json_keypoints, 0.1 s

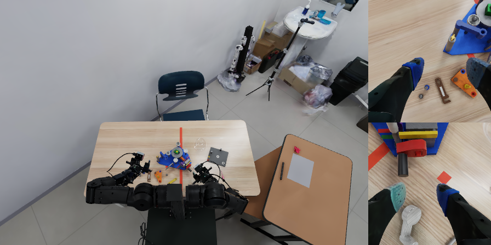R 243 -105 58, 61 44 -66, 63 -77 7, 35. L 269 219 205, 72 -27 -64, -35 -94 0, 50. Camera -172 -30 1359, 53 0 -85, -1 -100 -1
{"right": {"points": [170.4, -157.6, 138.2, 226.1, -84.3, 56.5, 260.6, -126.4, 60.4]}, "left": {"points": [183.0, 251.7, 282.3, 256.5, 186.5, 205.2, 281.1, 251.8, 205.0]}}

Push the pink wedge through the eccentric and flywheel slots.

{"right": {"points": [169.5, -157.3, 137.9, 224.5, -83.2, 56.4, 259.8, -125.6, 60.3]}, "left": {"points": [183.2, 251.7, 282.5, 256.5, 185.8, 205.4, 281.6, 252.2, 205.2]}}
